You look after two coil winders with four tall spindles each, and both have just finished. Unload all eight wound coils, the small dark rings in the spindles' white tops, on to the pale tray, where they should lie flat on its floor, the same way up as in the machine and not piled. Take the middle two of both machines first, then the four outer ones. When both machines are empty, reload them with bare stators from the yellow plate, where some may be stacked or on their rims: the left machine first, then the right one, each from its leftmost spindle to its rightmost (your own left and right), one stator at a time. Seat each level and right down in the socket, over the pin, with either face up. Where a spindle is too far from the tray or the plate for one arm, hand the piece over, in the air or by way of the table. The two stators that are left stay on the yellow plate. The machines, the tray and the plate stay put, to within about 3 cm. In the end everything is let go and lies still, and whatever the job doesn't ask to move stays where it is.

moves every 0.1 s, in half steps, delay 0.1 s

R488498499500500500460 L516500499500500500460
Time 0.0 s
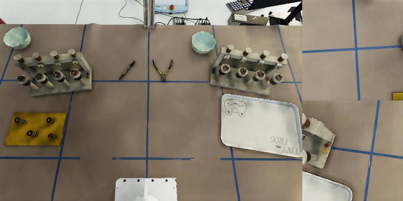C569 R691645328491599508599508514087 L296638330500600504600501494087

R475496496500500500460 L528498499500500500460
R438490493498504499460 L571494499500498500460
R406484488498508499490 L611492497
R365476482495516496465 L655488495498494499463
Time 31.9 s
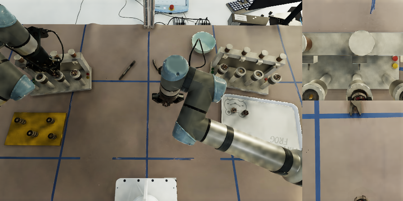C569 R521682313500600500600500498024 L393665343500600500599500513024

R725450463500514500490 L551458433500502500490
R730470462500514500490 L589488407500504500490
R736484461500516500490 L620516385
R735500463500516500490 L656534395500506500490
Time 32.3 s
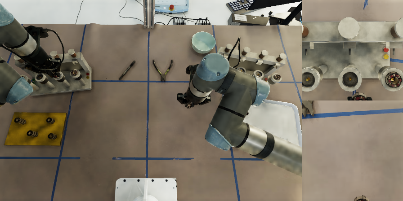C569 R547676309501600500600499492024 L399660336500600500599500512024

R736514461500516500490 L682544410500508500490
R732532460500514500490 L701546435501508498490
R729546461500512500490 L715548453501508498490
R708562465500510500490 L721548465501508498490
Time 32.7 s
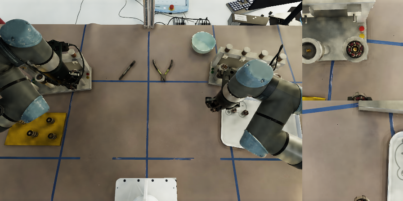C569 R575678305501600500599499486024 L419665325500600500600500510024

R685576468500508500490 L723550472500508500490
R638582477500506500490 L725550473500508500490
R598586484 L725550476500508500490
R560576491 L727550477500508500490
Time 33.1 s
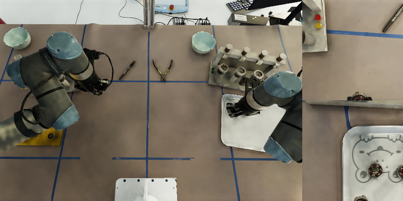C569 R597686301500600500599500483024 L446671321500600500600500506024

R535566494 L727550477500508500490
R518550496 L727550477500508500490
R511538499 L727550477500508500490
R506524499500500500515 L727550477500508500490
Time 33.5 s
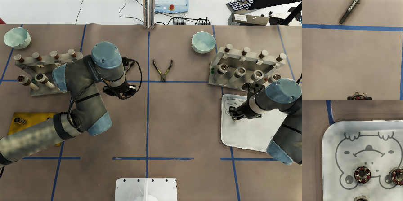C569 R602694300500600500598500482024 L473678319500600500600500503024

R503514500500500500515 L725550478500508500490
R502508501500500500515 L699560481500506500490
R502504501500500500515 L672572483
R502502501500500500513 L621576487
